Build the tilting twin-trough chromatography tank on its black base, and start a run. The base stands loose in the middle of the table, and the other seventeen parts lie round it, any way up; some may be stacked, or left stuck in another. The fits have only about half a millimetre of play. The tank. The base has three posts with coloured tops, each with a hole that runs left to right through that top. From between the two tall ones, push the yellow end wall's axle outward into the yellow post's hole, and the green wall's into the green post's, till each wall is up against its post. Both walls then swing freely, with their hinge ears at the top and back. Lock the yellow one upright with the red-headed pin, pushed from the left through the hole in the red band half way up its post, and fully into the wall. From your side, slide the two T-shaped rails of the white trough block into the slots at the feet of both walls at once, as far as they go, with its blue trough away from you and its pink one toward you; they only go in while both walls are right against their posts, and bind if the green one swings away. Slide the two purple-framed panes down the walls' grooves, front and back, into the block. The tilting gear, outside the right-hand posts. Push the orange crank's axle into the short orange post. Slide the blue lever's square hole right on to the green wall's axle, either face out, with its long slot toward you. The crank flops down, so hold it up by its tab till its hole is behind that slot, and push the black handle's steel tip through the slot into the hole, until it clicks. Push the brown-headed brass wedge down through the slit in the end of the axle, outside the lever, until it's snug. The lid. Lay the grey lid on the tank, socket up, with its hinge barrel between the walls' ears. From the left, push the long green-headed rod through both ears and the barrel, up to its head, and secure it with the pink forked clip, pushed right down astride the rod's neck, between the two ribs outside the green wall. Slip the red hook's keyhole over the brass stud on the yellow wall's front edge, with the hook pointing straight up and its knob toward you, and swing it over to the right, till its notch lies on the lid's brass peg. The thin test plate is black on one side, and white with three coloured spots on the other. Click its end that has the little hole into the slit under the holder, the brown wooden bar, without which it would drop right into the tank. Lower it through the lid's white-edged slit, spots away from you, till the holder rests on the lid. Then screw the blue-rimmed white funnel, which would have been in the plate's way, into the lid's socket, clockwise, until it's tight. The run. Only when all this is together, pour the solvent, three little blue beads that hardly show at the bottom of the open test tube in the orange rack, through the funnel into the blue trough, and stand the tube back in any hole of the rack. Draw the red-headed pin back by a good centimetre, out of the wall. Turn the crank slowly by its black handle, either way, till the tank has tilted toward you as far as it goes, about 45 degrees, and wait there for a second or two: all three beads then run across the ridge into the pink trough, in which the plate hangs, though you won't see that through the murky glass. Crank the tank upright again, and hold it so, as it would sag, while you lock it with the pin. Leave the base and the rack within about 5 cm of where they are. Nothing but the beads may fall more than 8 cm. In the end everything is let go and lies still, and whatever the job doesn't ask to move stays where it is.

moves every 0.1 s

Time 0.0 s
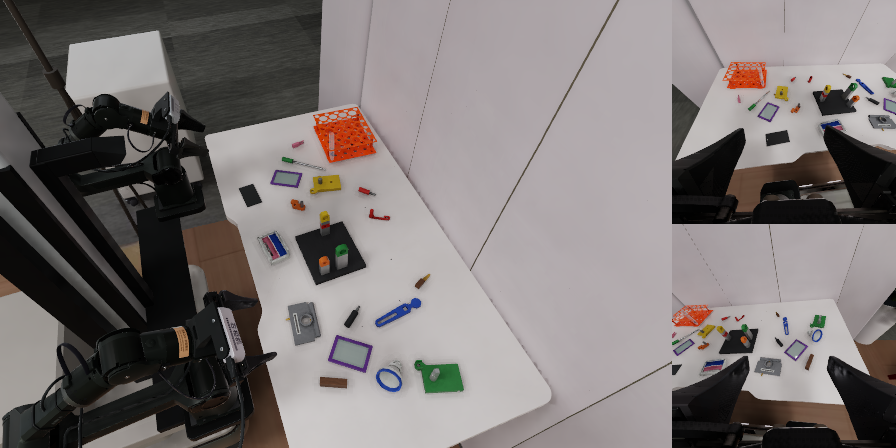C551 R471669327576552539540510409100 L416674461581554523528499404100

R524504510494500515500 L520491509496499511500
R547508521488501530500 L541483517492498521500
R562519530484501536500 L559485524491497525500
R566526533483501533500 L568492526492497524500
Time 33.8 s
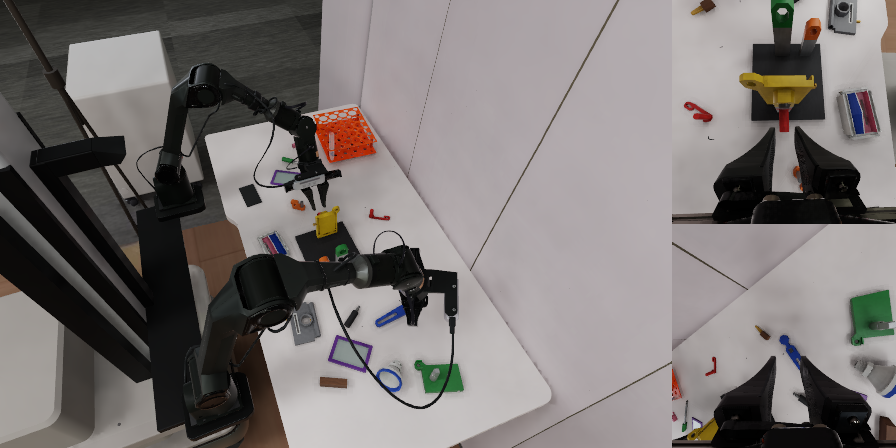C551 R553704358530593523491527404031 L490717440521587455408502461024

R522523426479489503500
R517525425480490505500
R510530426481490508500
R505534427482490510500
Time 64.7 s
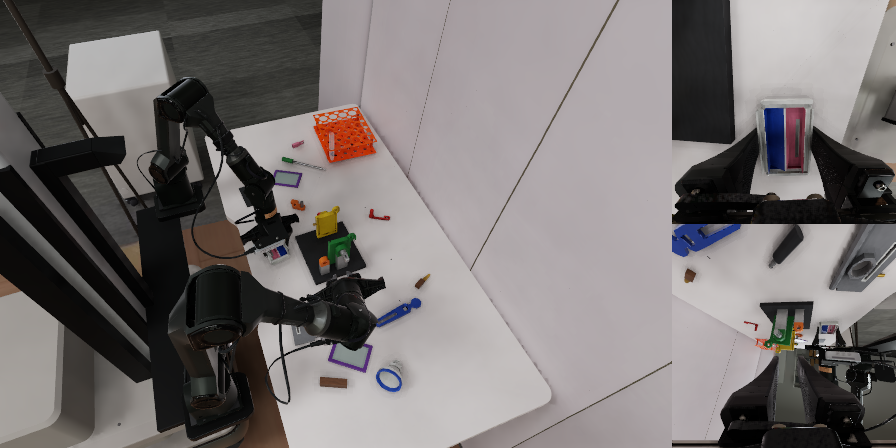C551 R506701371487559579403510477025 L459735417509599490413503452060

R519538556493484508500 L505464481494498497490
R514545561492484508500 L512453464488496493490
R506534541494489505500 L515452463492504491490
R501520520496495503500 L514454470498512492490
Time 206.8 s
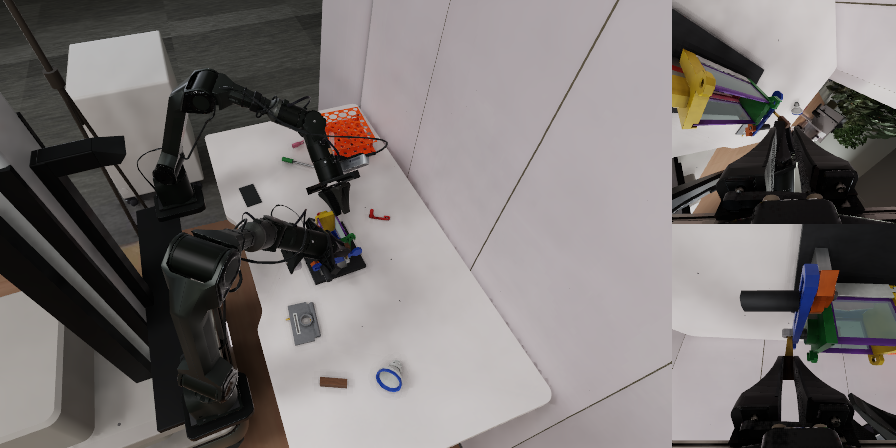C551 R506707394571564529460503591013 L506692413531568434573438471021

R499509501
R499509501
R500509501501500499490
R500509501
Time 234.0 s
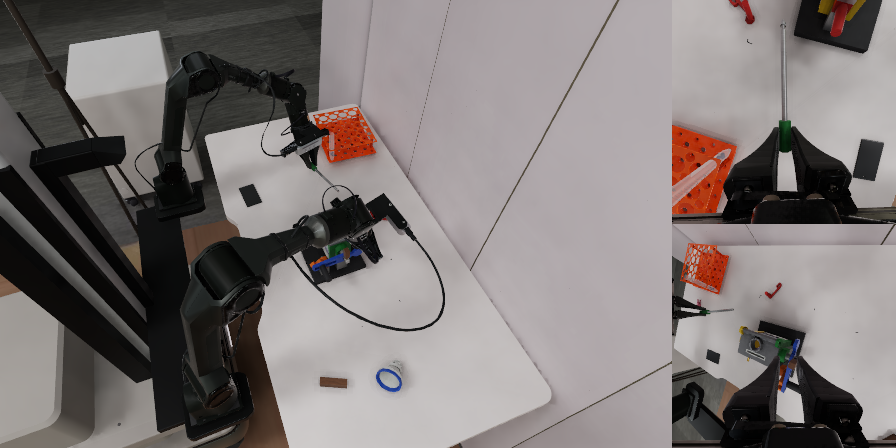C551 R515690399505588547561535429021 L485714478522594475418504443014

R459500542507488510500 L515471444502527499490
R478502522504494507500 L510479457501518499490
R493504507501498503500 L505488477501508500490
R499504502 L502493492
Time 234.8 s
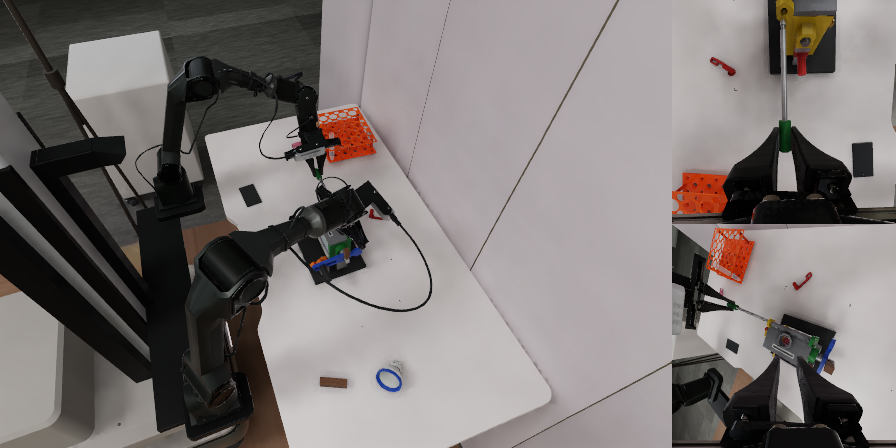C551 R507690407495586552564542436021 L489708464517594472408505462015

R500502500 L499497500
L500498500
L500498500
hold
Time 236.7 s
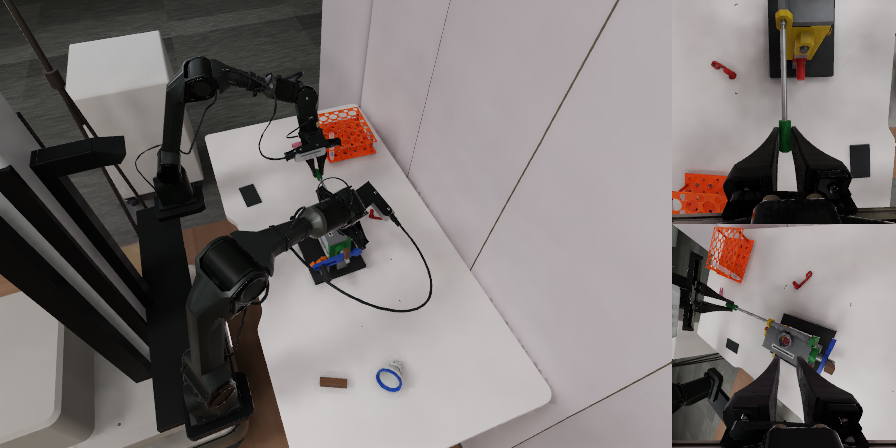C551 R507690407495586552564543436021 L489707462517594472408506462015

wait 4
L502501497
L503501494
L504502492
L505502490
L506501490
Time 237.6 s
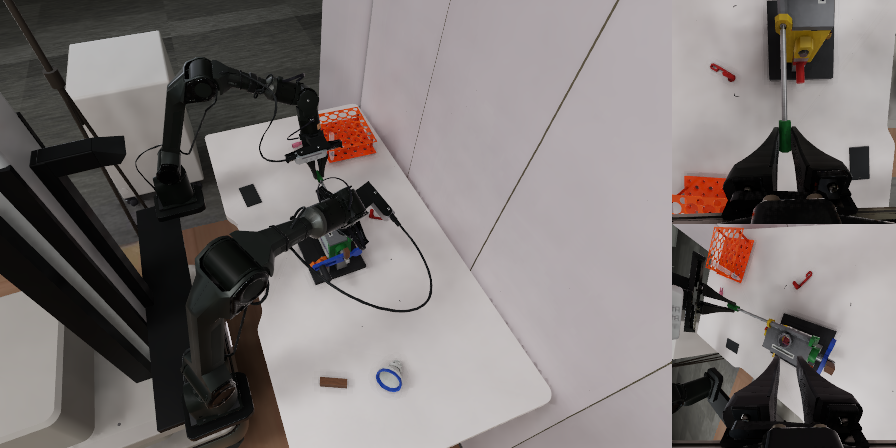C551 R507690407495586552564543436021 L490707460516595472407505462015

L506501490
L506501490
L506501490498500499490
L506501490
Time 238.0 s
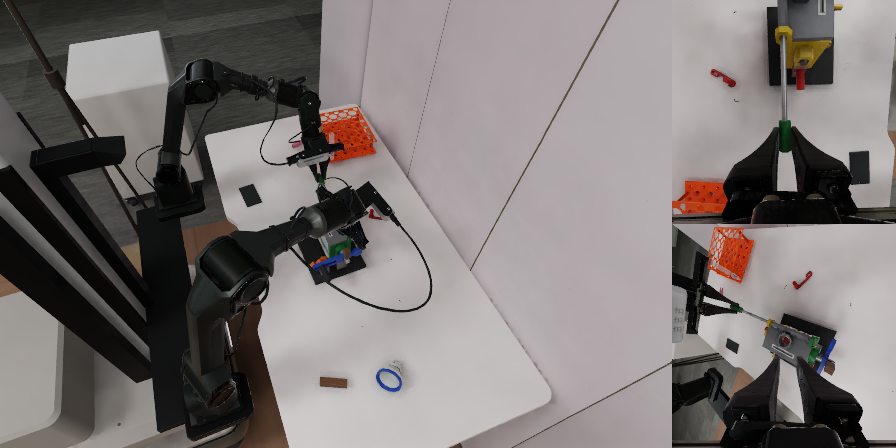C551 R507690407495586552564543436021 L491707458516595472407505463015

L505501491
L505501490
L506501490
L506501489
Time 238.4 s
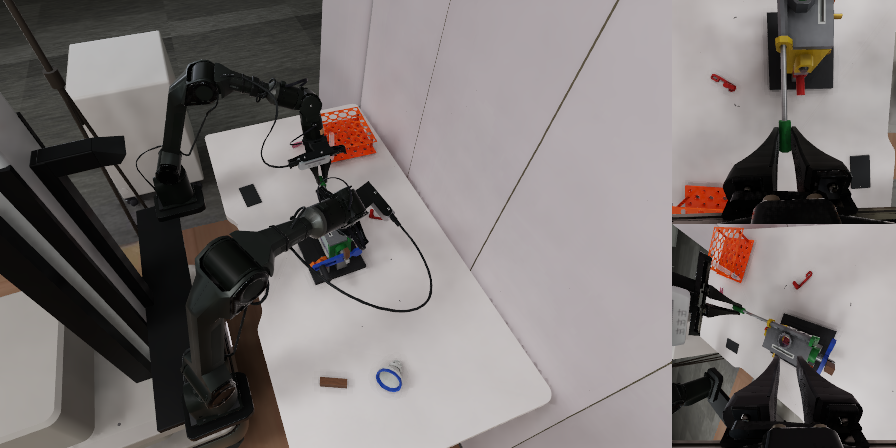C551 R507690407495586552564543436021 L492707455516594472407505463015

L506500489
L506500490
L505500490
L505500490
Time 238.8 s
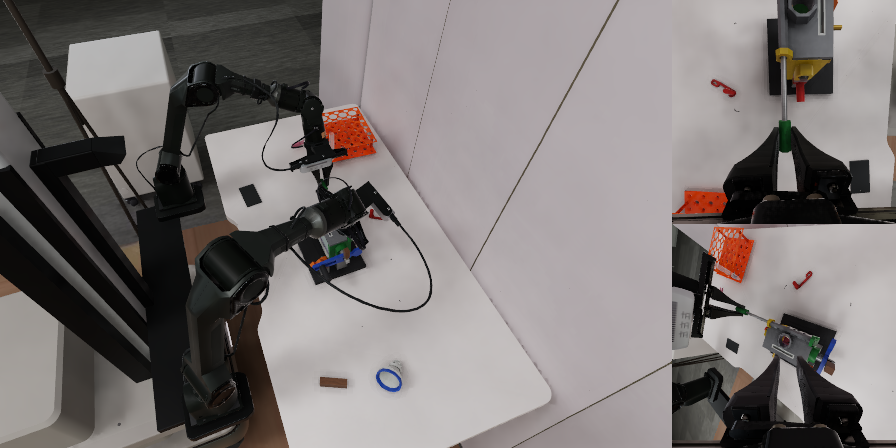C551 R507690407495586552564543436021 L493708452516594471407505463015

L506500490
L506500490
L506500490
L506500491
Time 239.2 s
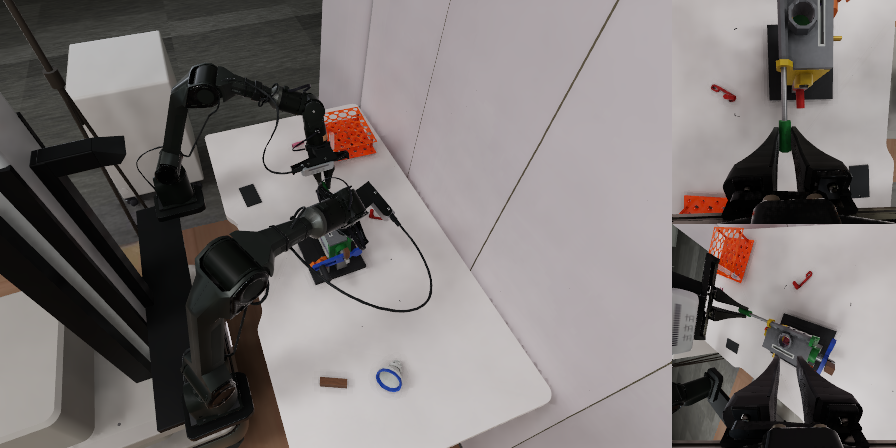C551 R507690407495586552564543436021 L494708449516594471407504463015

L506500491
L506500491
L506500491
L506500491
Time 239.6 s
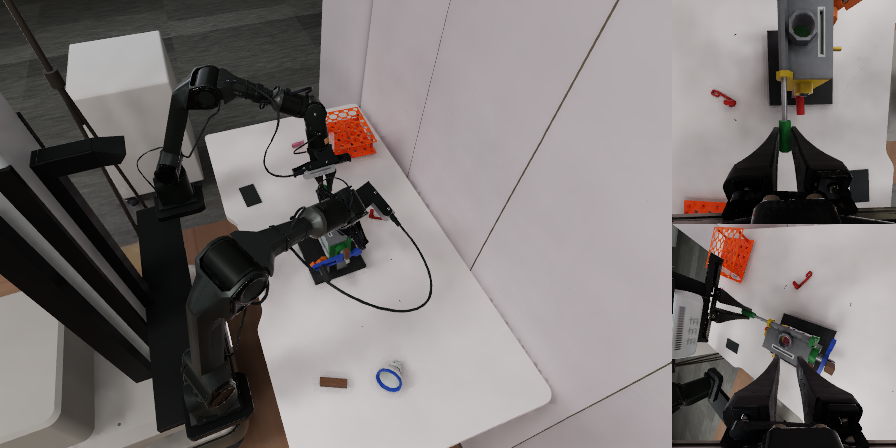C551 R507690407495586552564543436021 L495708447516594471407504463015

L505500491
L505500491
L505500491
L506500490
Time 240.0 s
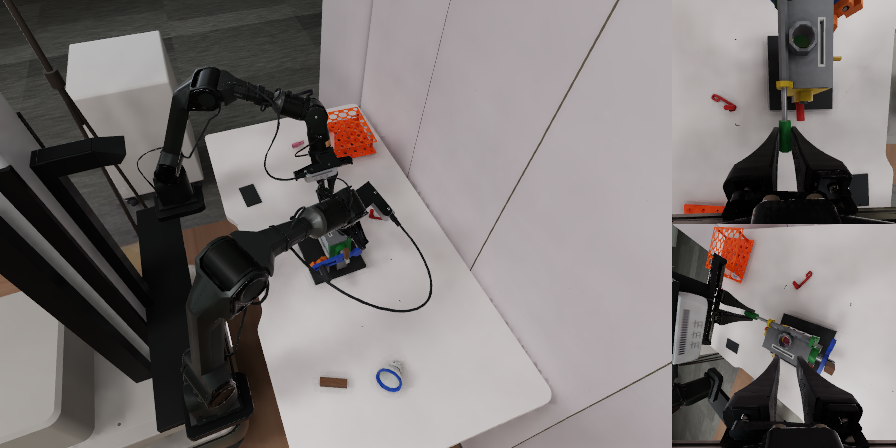C551 R507690407495586552564543436021 L496708444516594471407504462015

L506500490
L504500493
L504500494
L504500493
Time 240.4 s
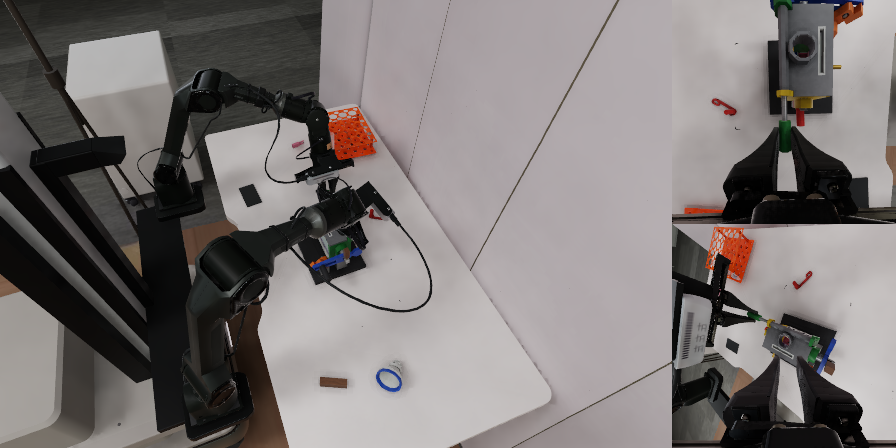C551 R507690407495586552564543436021 L497708442516594471407504462015

L505500491
L505500491
L505500491
L505500491
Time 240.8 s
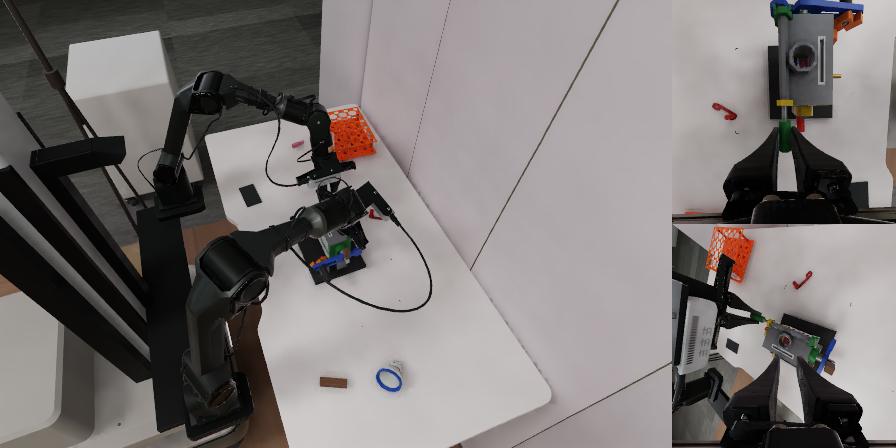C551 R507690407495586552564543436021 L498708439516594471407505462015

L505500491
L505499491
L505499490
L505500488
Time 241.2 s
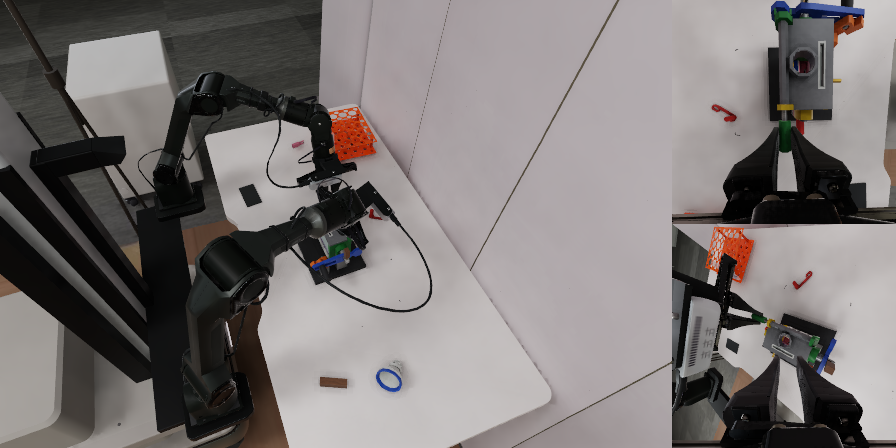C551 R507690407495586552564543436021 L499708438515595472408504462015

L505500488
L500500500500500500490
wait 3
L500501501
L499502504500500501490
L498503505
L499502505500501500490
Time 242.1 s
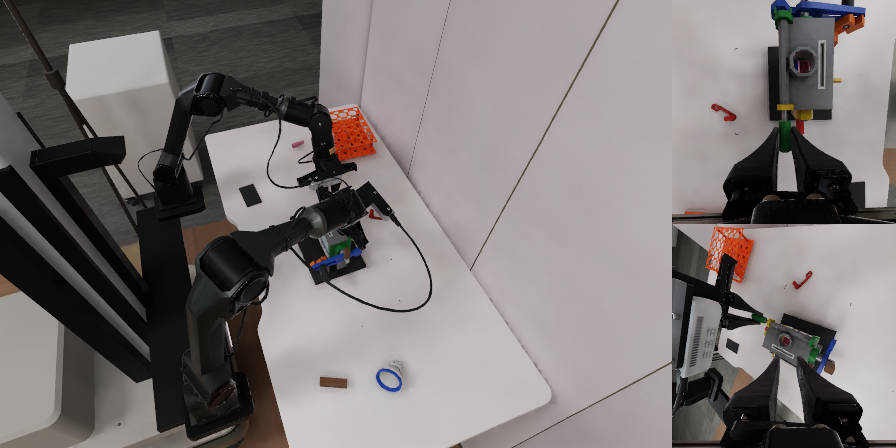C551 R507690407495586552564543436021 L499708438515595472408503462015

L501502504499502498490
L501502503
L500502503
L500501503
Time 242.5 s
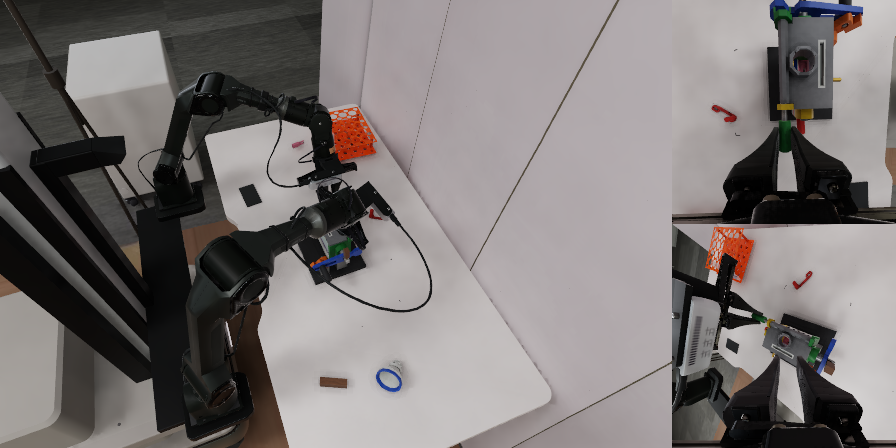C551 R507690407495586552564543436021 L499708438515595471407504463015

L500502503
L499501503
L499501503
L499501502
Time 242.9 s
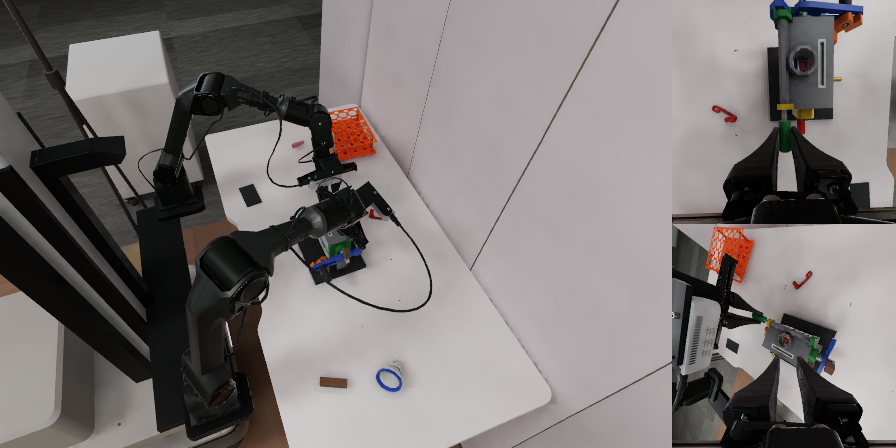C551 R507690407495586552564543436021 L499708438516594471407504463015

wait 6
L501500498
L502501495501500500490
L503500493
L504500491
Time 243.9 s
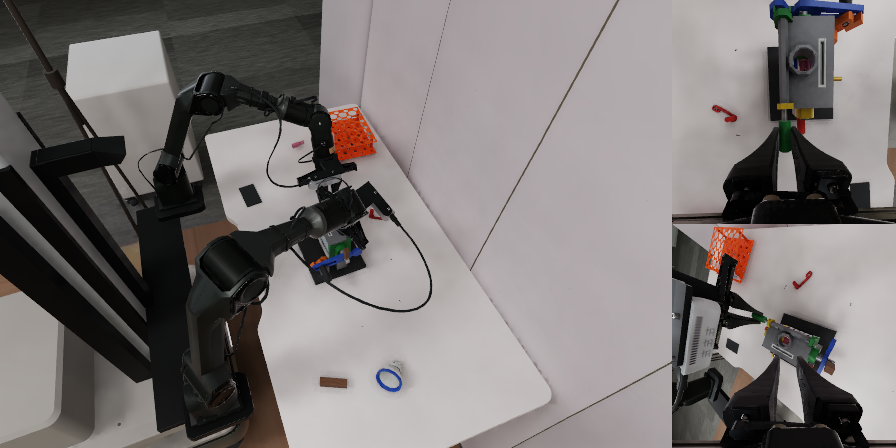C551 R507690407495586552564543436021 L499708438516594471407504463015

L505501489
L506501487501500500490
L505501488
L505501488
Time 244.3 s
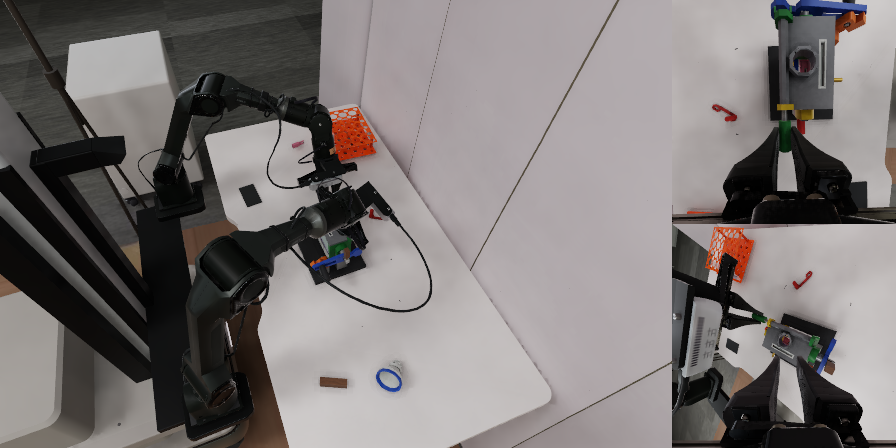C551 R507690407495586552564543436021 L499708438515595473407504463015

L505501488
L505501488
L505501488
L505501488
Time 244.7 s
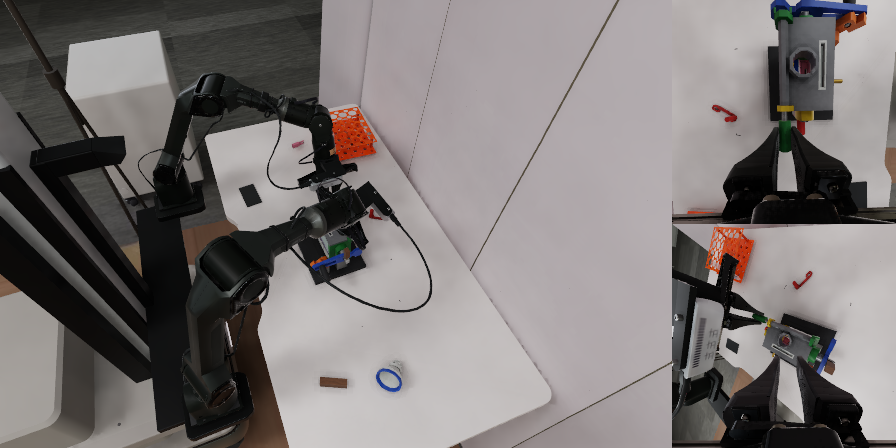C551 R507690407495586552564543436021 L500708437515595473407505463015

L505501490
L502501497
hold
L500501501500500500514
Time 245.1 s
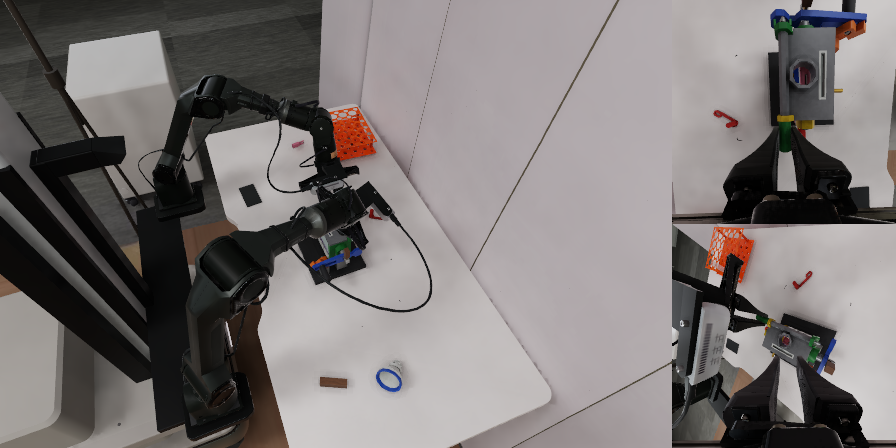C551 R507690407495586552564543436021 L500708435516595473407505463014

L500500501500500500509
L500500501500500500507
L500499503
L501499503
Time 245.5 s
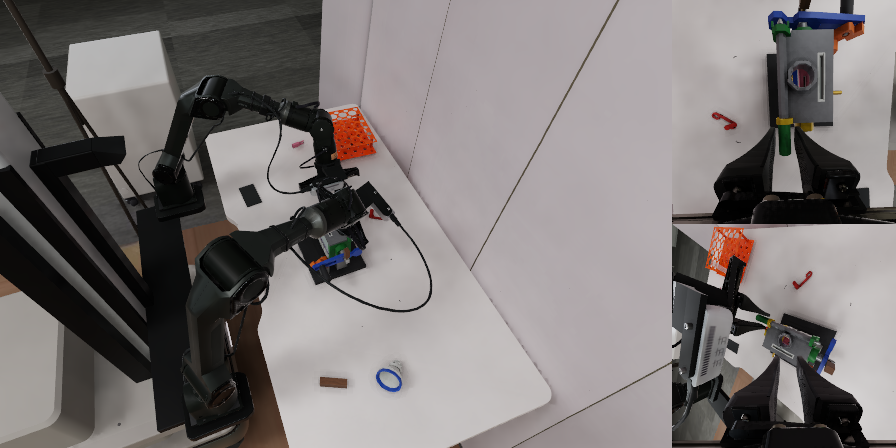C551 R507690407495586552564543436021 L500708434516595472407505464024

L501499503
L498484508
L495470514
L494472511
L494480508
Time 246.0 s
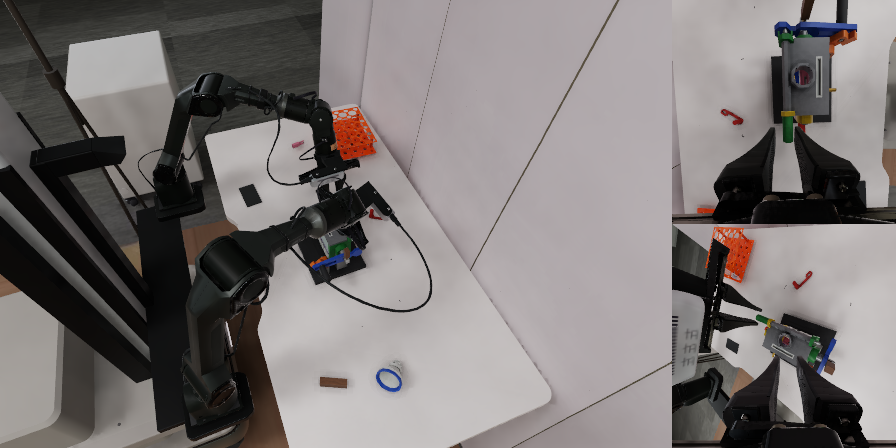C551 R507690407495586552564543436021 L501702436517594472407506463024

L496491505
L496496503
L497497503
L497497502
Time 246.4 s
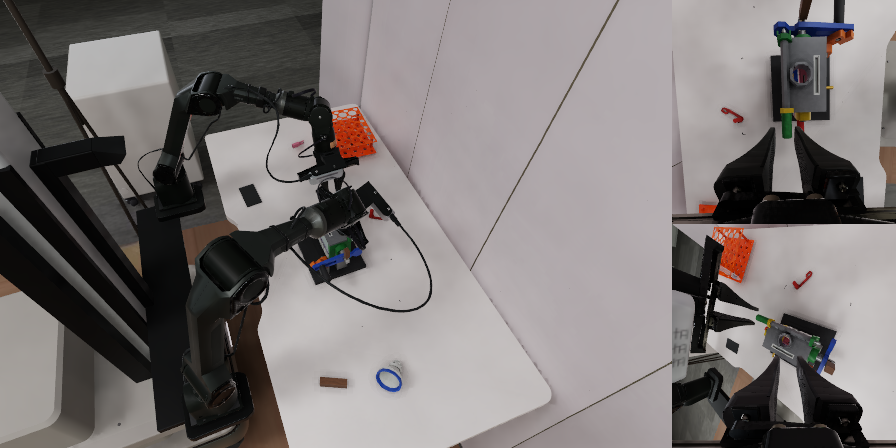C551 R507690407495586552564543436021 L500701437517595472407506464024

L498497501
L499498501
hold
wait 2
L509494525502488494506
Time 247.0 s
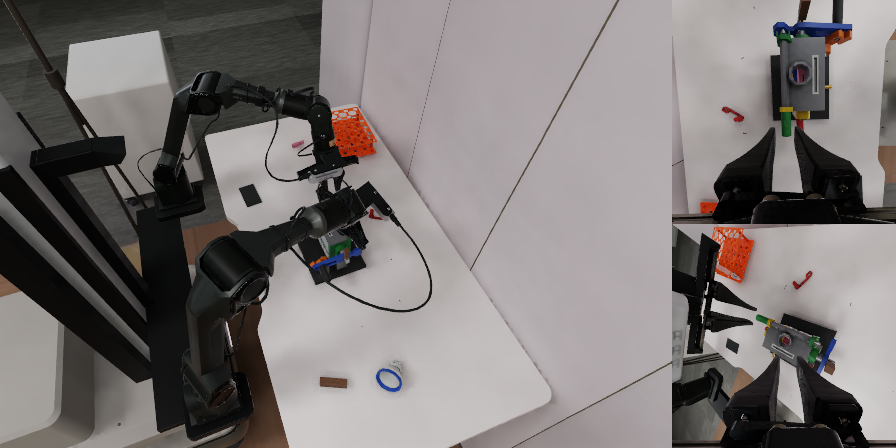C551 R507690407495586552564543436021 L500701438517595473407506463025

L519486549505477488506
L523486571507468484500
L524489581508465482500
L516494583507466483500
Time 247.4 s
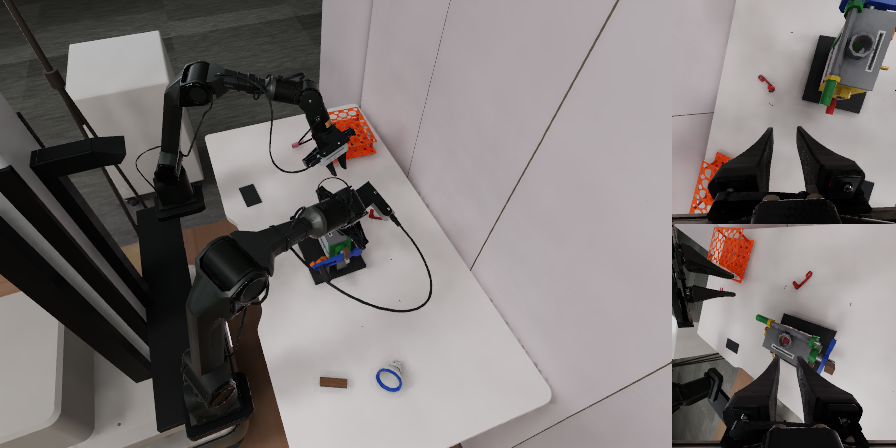C551 R507690407495586552564543436021 L505697459537592489426522436029

L511497583507466483500
L505498583507467483500
L501499583506468483500
L493500582505469482500
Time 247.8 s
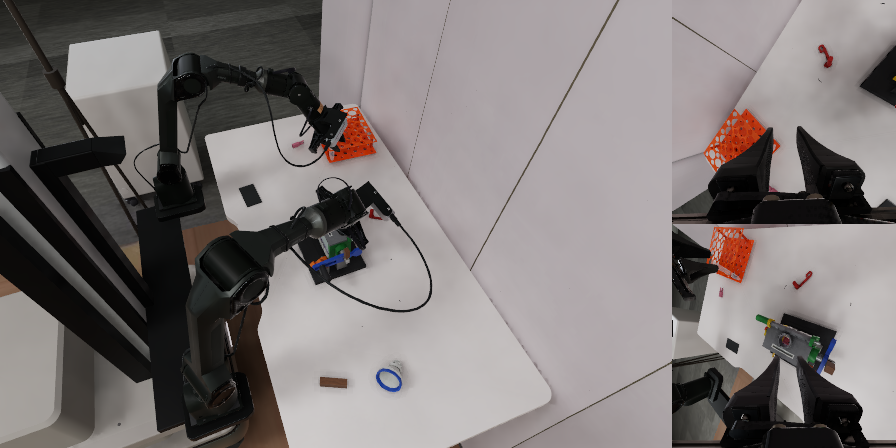C551 R507690407495586552564543436021 L505697486551585512459537417029

L488502581505470482500
L481505578504471481500
L476508575503472480500
L468514569500474480500
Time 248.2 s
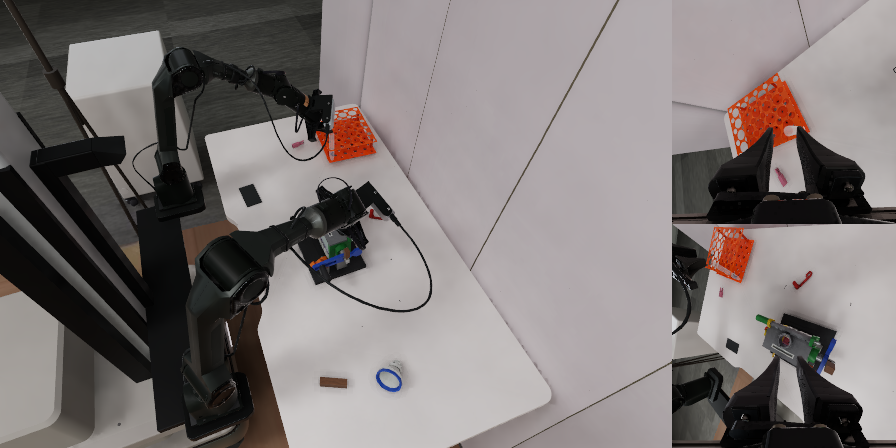C551 R507690407495586552564543436021 L497701511558574534496544410029

L463519563498475480500
L456527552495477480500
L451532543492478479500
L447541526487479479500
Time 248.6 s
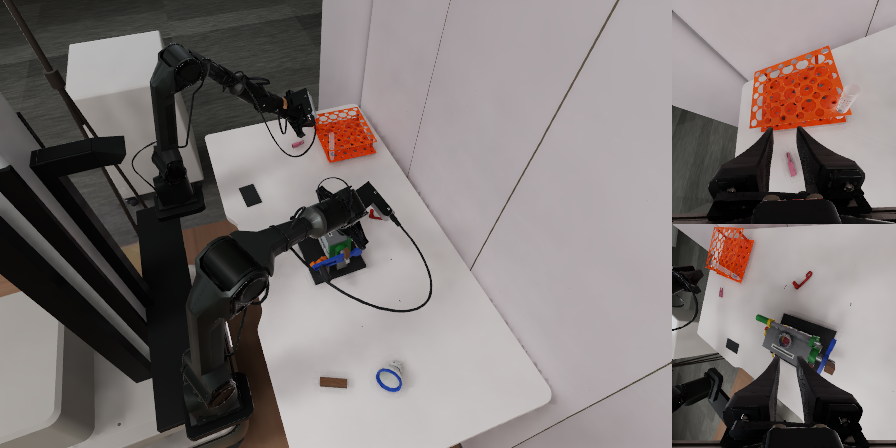C551 R507690407495586552564543436021 L483708527560565546527538411029

L445548512483482480500
L448553494478484482500
L451554482475485483500
L470536483483491488500
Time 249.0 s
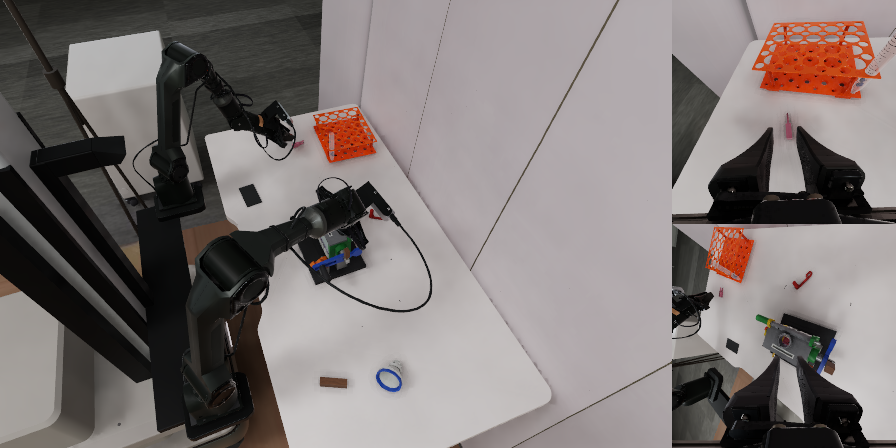C551 R507690407495586552564543436021 L462726528562565545553508415029

L488517489491496493500
L500504497498500496500
L503501498
L503502498
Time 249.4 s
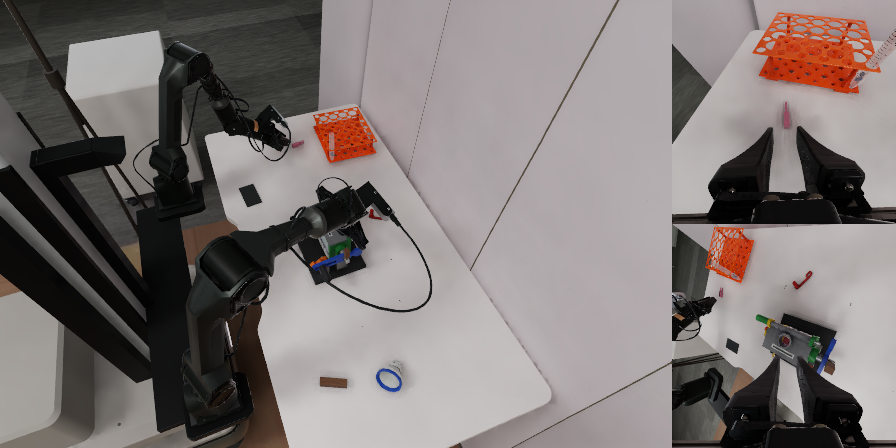C551 R507690407495586552564543436021 L460728526563564543554503416029

L502502498
L501502498
hold
hold
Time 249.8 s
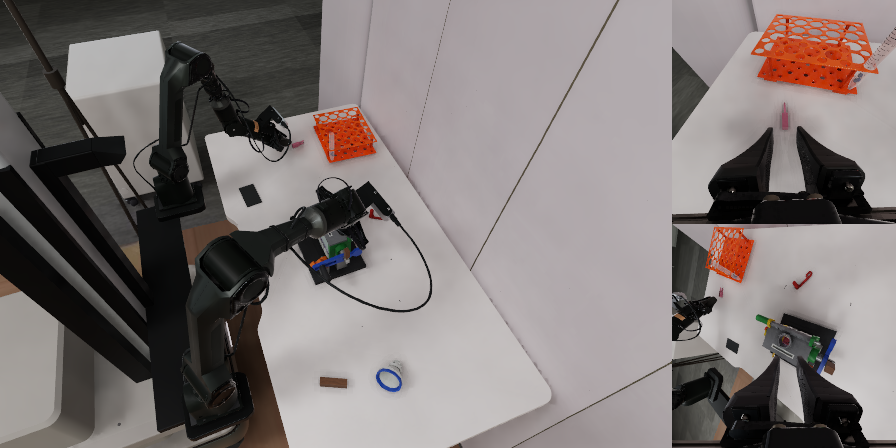C551 R507690407495586552564543436021 L461728526564564543554502416029

hold
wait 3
L506505504
L510509506
L513510509
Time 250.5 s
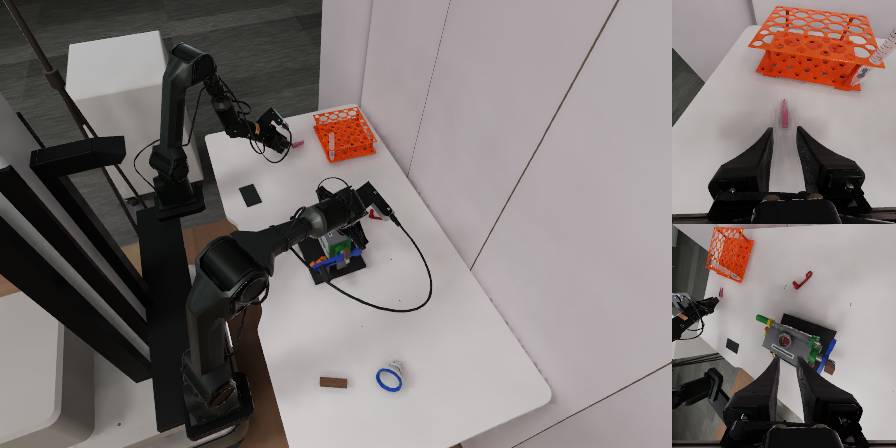C551 R507690407495586552564543436021 L461731526564565542554501416029

L514507510
L513504509
L510501507
L509501506
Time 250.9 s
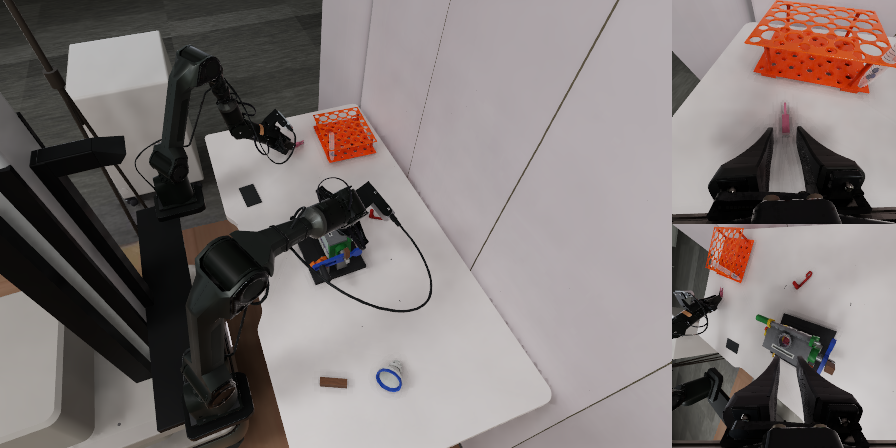C551 R507690407495586552564543436021 L464734528564565542554501416029

L509501506
L510502506
L510502507
L509501506
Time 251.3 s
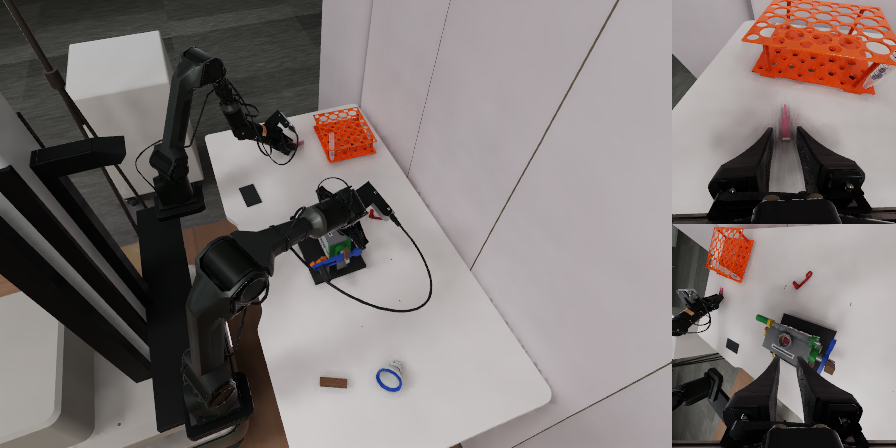C551 R507690407495586552564543436021 L465736529564565542554501416029

L507499505
L506498503
L505497503
L504497503
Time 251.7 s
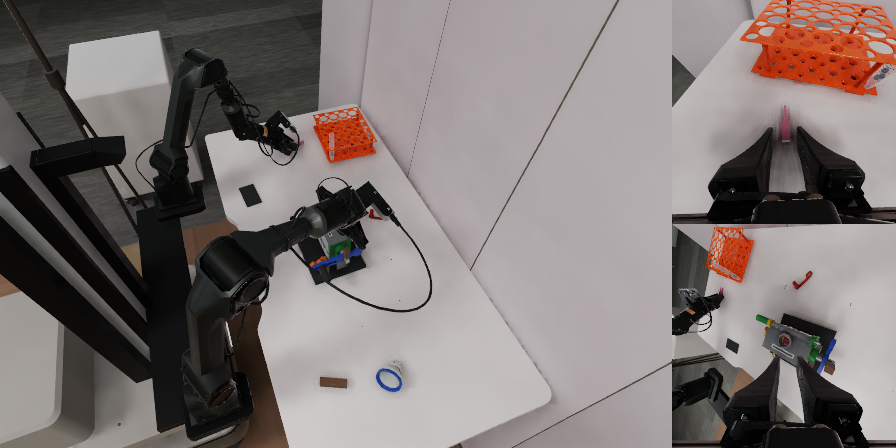C551 R507690407495586552564543436021 L466736529564565542554501416029

L504497503
L504497503
L503497503
L502498502
hold
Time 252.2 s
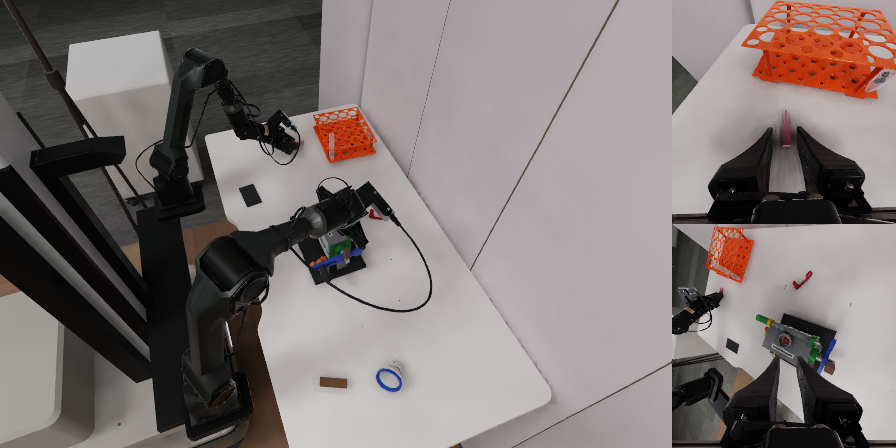C551 R507690407495586552564543436021 L467735530564564543554502416029

hold
L500500499500500500471
L500500500500500500471
L500500500500500500485
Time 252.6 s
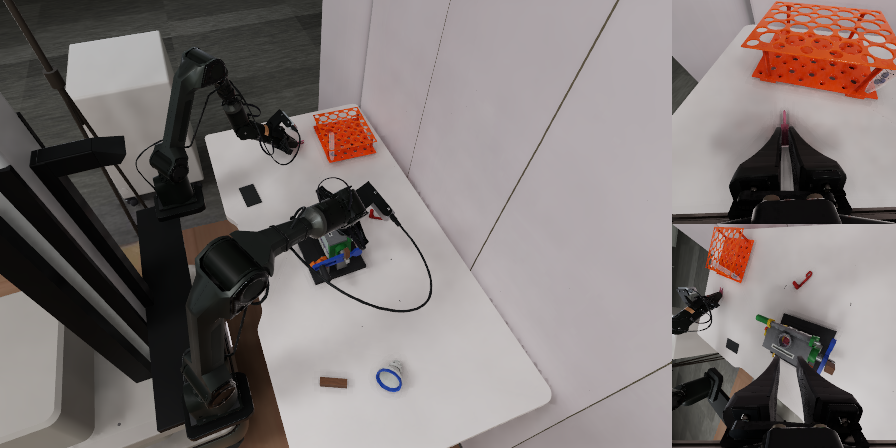C551 R507690407495586552564543436021 L467735530564564543554502416009

L500500500500500500492
L500500500500500500492
L500500500500500500492
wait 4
R508490496505513507500 L500488500
R517481491509525514500 L500476501
R523476487512535521500 L506455506505500497492
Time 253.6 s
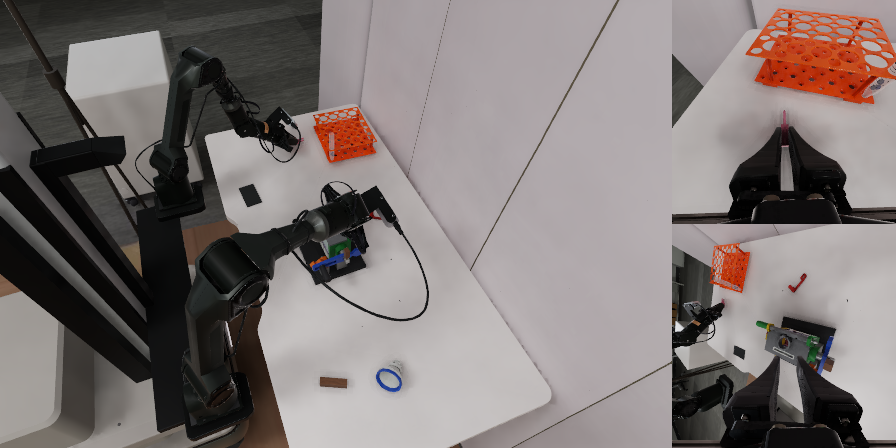C551 R510688405495583556549551429021 L467731531564563543555502416009

R524475486513538523500 L513439511510501493492
R524479486513538525500 L524431509516506493492
R524482486513537526500 L533428505520510495492
R526485485513537527500 L544438489524518503492
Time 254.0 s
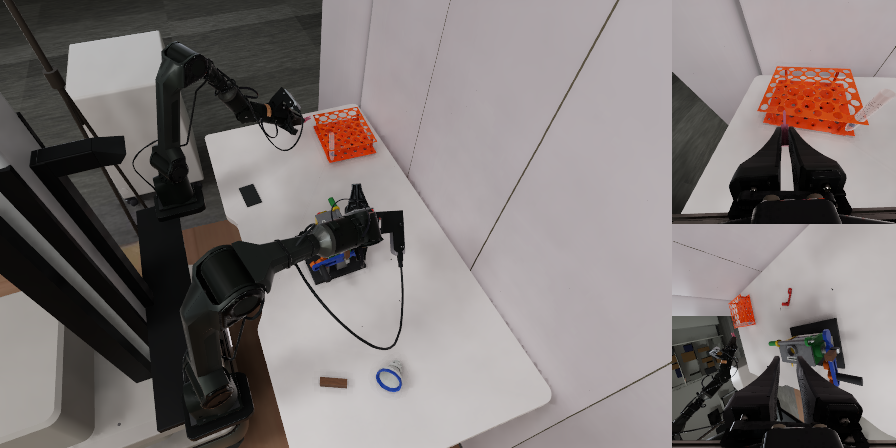C551 R517683400498575566506566425021 L474713534570552548552510415009

R526487484513536527500 L552448475527524510492
R527491482513536528500 L555460462529528516492
R527494481513535528500 L555467455530529518492
R527497480513535529500 L552472450531529519492
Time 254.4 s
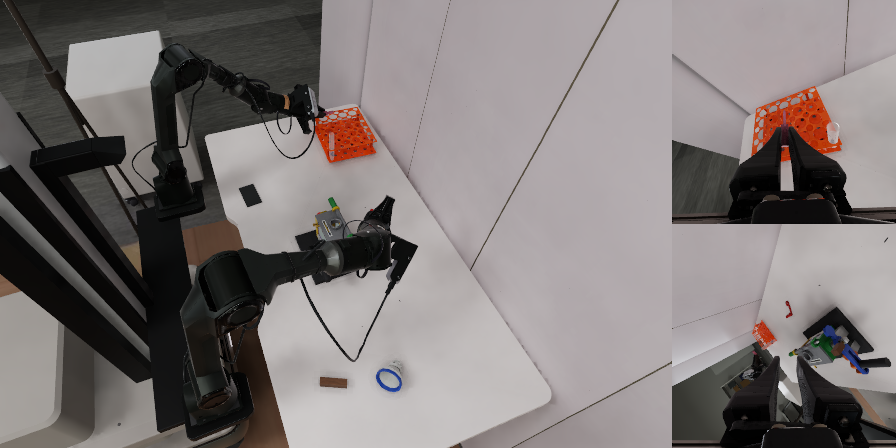C551 R525682393504566575457569442021 L493699524578547541521541412009

R528499479514534529500 L549474446531529519492
R528505478514534530500 L544475442532529518492
R528510477513533531500 L541475440532528518492
R519510484509522522500 L536475437533528517492
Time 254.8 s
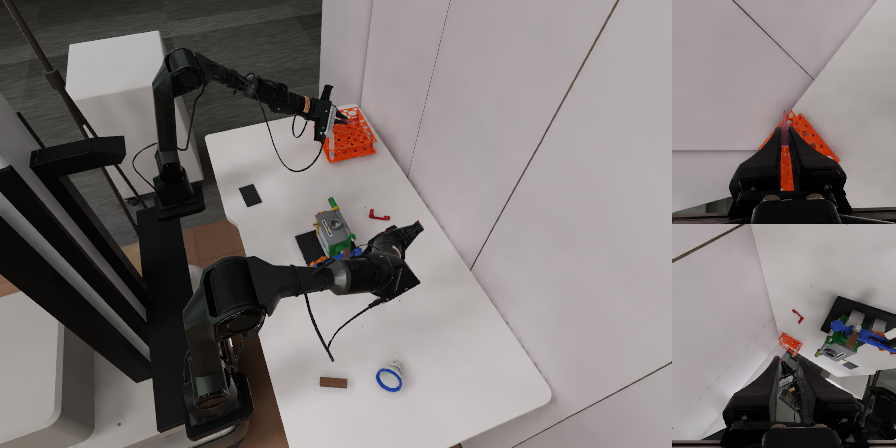C551 R533683385514557581417552478021 L511690502581552529477572435009

R510508492504512512500 L532474435532527515492
R503505498501504504500 L527475433533527514492
R500504499 L523476433534527514492
R500503500 L517476431534527513492
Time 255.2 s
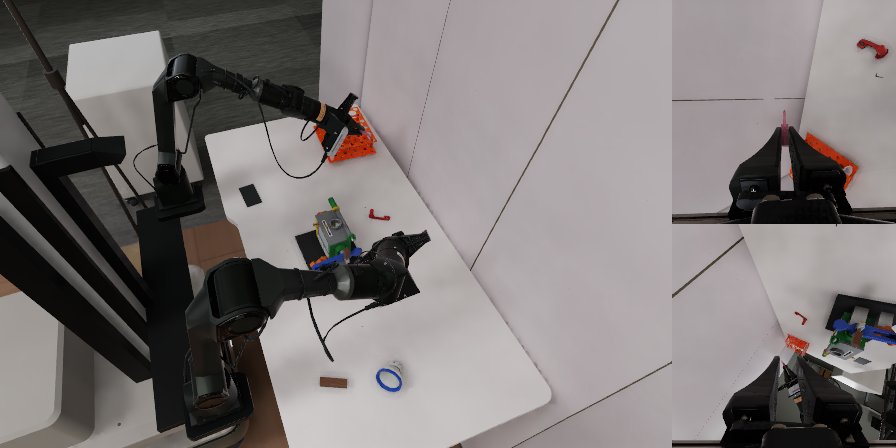C551 R535684384516557581413547485021 L522682479581554521451584476009

R500503500 L513478431534526513492
R500503500 L507482429533525513492
R500503500 L503483429533525512492
L497484430534525512492
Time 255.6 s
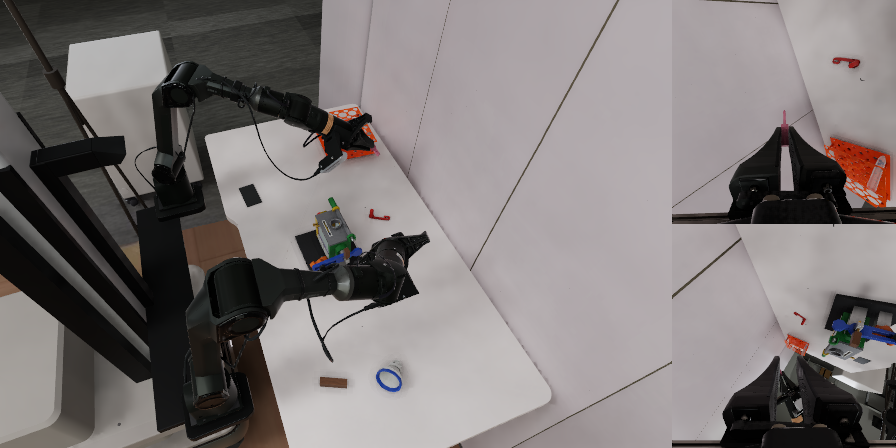C551 R535685384516557581413546485021 L525674454580558515440577523009

L493484430534525511492
L487486431534525511492
L483487431535525511492
L478493432535525512492
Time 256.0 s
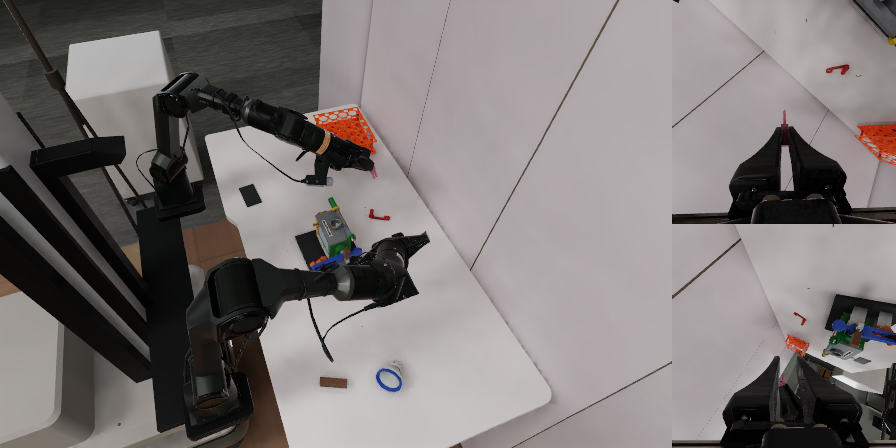C551 R535685384516557581413546485021 L522669428578561512447555565009

L474499433536525512492
L475522444534521515492
L477541455532518517492
L484561477526510517492
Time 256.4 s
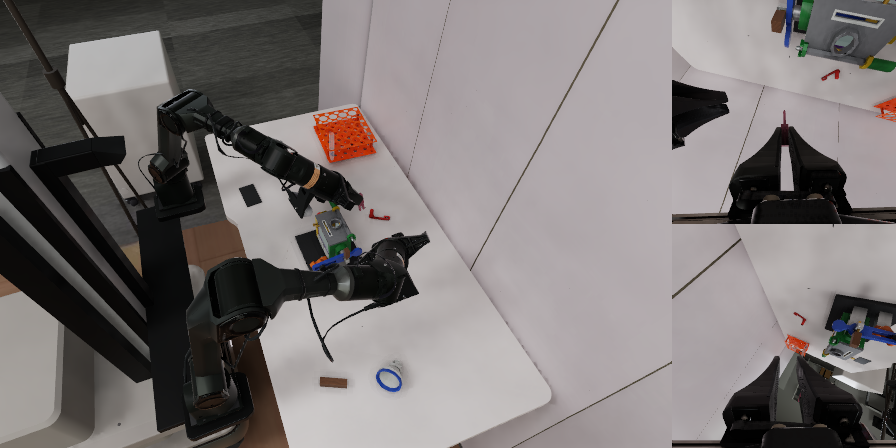C551 R535685384516557581413546485021 L515673408573568513461525589009

L490571493521505517492
L494559502514501511492
L495546504509500507492
L497525503506500503492
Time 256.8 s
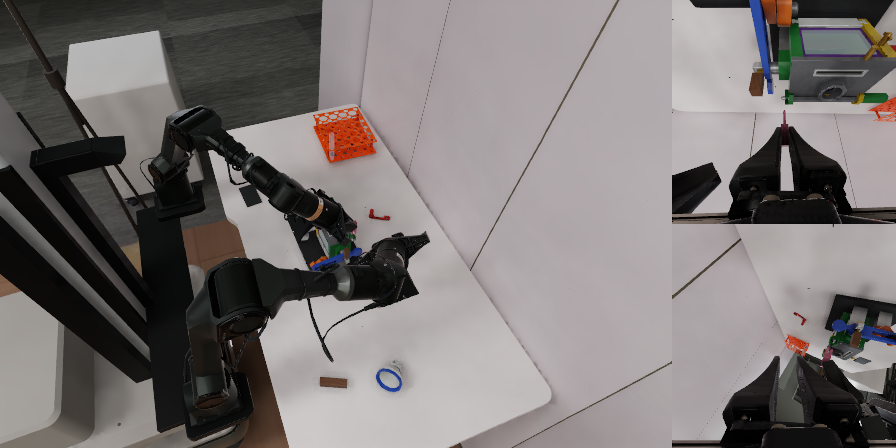C551 R535685384516557581413546485021 L512695405562575521464503593009

L499510503503499501492
L500502503
L500499503
L500499503
L500499503
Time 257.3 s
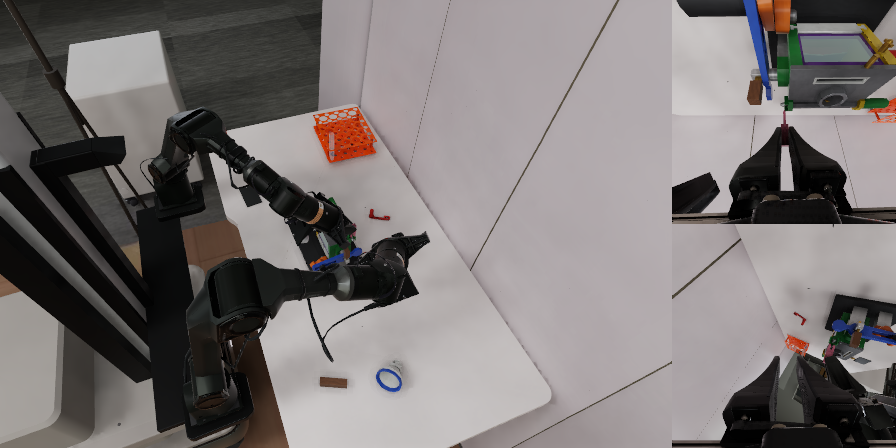C551 R535685384516557581413546485021 L512697405562576522464502593009

L500499503
L500499502
hold
hold
